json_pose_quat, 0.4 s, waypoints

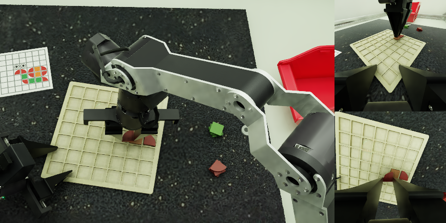R 279 0 36, -4 8 -100, 3 -100 -8, 23. L 236 131 14, 46 -67 -58, -84 -54 -5, 54. Camera 9 3 691, 44 -11 -89, -5 -99 10
{"right": {"position": [0.279, 0.000, 0.036], "rotation": [0.039, -0.999, -0.018, 0.018], "gripper": 0.023}, "left": {"position": [0.236, 0.131, 0.014], "rotation": [0.200, 0.777, -0.434, 0.410], "gripper": 0.054}}

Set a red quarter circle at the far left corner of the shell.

{"right": {"position": [0.281, 0.014, 0.028], "rotation": [0.043, -0.997, 0.053, 0.025], "gripper": 0.016}, "left": {"position": [0.222, 0.145, -0.008], "rotation": [0.187, 0.807, -0.425, 0.364], "gripper": 0.052}}
